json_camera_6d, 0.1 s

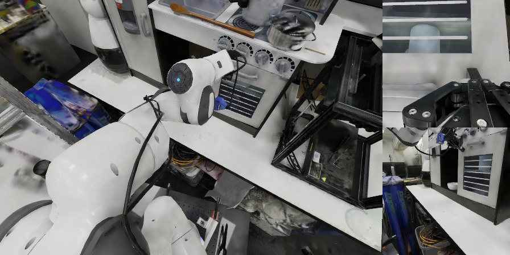R 122 -228 696, 43 -34 84, -86 -42 28, 0. Camera 857, 0 -51 -86
{"arm": {"position": [0.122, -0.228, 0.696], "rotation": [-0.262, 0.840, 0.474, -0.862, -0.425, 0.276], "gripper": 0.000}}

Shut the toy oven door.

{"arm": {"position": [0.127, -0.245, 0.703], "rotation": [-0.264, 0.820, 0.509, -0.854, -0.444, 0.272], "gripper": 0.000}}
